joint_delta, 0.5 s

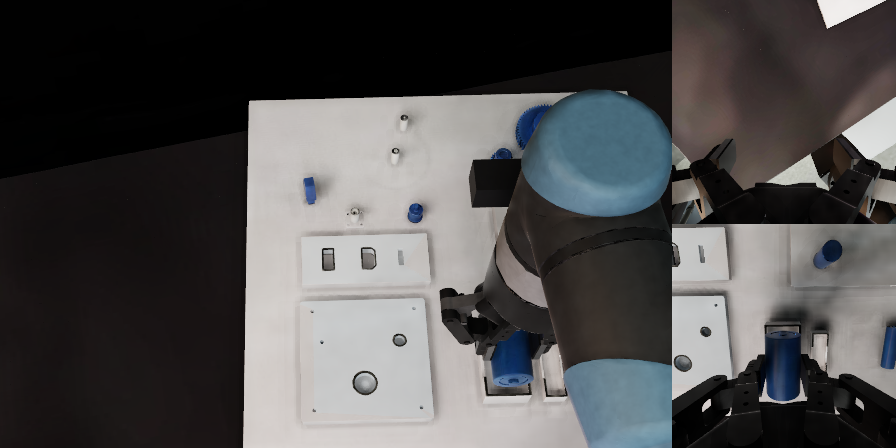R joints -191 -90 134 -134 -90 6, 403 -189 69, 0 0 -100, -29 -96 0, 31. L joints -205 -117 115 -88 -91 17, 323 246 308, -1 -2 -100, -66 -75 2, 85. Camera 186 35 789, 45 -15 -88, -32 -95 0

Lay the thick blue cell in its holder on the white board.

R500506503491500500470
